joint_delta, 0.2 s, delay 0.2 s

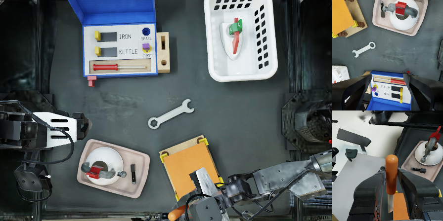R joints 24 -7 30 38 5 -29, -218 -26 238, -43 78 -46, 90 40 -17, 20. L joints -4 -28 18 1 85 85, -7 207 281, -1 -26 -97, 0 97 -26, 54. Camera 0 -2 857, 4 1 -100, 0 -100 -1

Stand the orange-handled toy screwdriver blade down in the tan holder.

R426538476610296423481 L500500500500500500499
